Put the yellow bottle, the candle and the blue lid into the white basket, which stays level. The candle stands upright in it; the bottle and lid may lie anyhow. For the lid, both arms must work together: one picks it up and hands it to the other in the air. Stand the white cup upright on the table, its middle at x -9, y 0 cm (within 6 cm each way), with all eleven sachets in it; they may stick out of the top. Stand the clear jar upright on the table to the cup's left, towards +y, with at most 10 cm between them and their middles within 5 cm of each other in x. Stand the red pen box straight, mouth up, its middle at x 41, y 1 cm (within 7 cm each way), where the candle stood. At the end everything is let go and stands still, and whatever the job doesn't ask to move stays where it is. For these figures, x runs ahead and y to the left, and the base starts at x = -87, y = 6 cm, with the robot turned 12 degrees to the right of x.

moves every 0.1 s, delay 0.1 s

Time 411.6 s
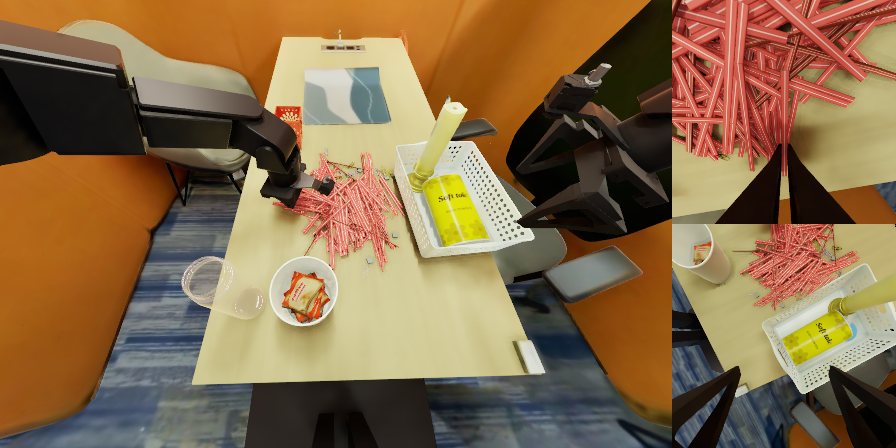C560 R562562297465593514539501592099e642519244 L471612326499600498475498403006e412523303

L503496507e500502500
L501496505502500499510e497502499
L501495505501499498510
L499497501500500499507
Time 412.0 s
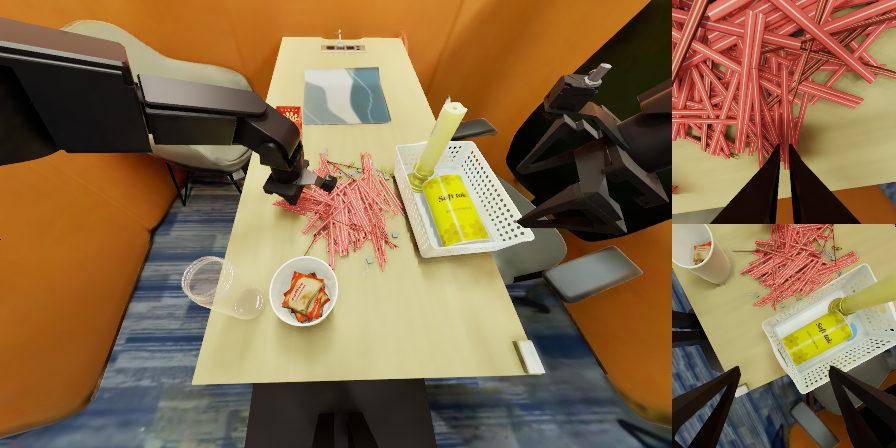C560 R562562297465593514539501592099e642519244 L472611328499600500474500403012e413523303

L499497501
L499496502
L499497502
L499497502
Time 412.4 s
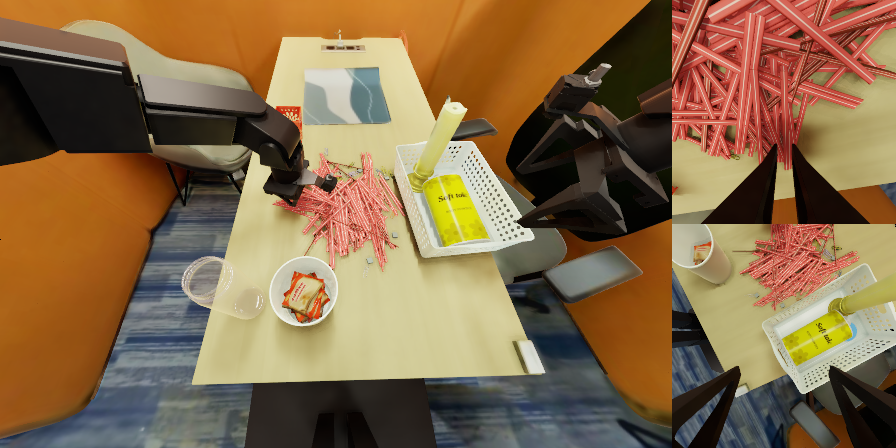C560 R562562297465593514539501592099e642519244 L472611328499600500474500403016e413523303

L499497501
L499498501
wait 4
L500493502
L500488503
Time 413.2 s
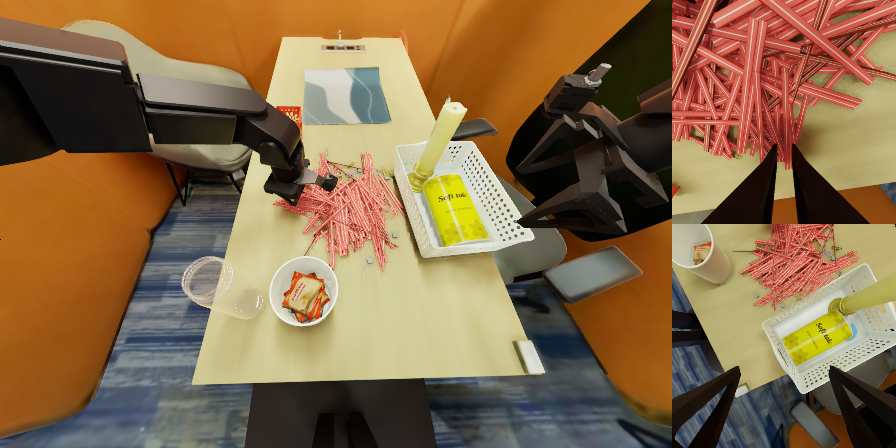C560 R562562297465593514539501592099e642519244 L473610328500600500474500404016e413522303

L497484502
L494478504
L490474502501498499500
L488471499501497498500
